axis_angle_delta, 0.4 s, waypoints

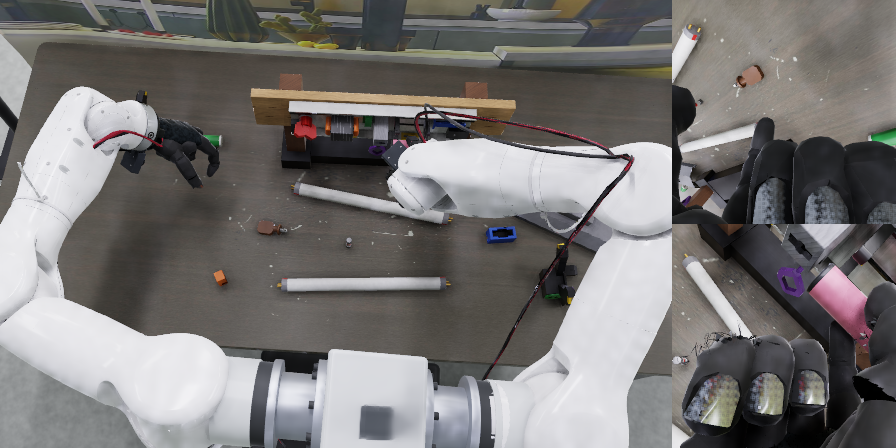R 491 -68 232, 98 2 -22, 22 2 98, 16, tips 10 -142 200, 8 -163 191, 2 -128 109, 15 -127 98, 24 -125 89. L 415 331 186, -67 -46 -59, 72 -17 -68, 49, tips -27 128 196, -16 186 192, -18 123 105, -6 123 92, 0 126 80. Camera -41 48 1253, 34 1 -94, 7 -100 1

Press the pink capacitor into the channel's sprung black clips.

right position: 0.8 -0.1 0.1; rotation: -0.01 -0.07 -1.00 0.4; gripper: 0.0; thumb: 0.0 0.0 0.0
left position: 0.0 0.0 0.0; rotation: 0.26 -0.96 -0.07 0.1; gripper: 5.0; thumb: 0.1 0.0 0.0; index: 0.0 0.0 0.0; ring: 0.0 0.0 0.0
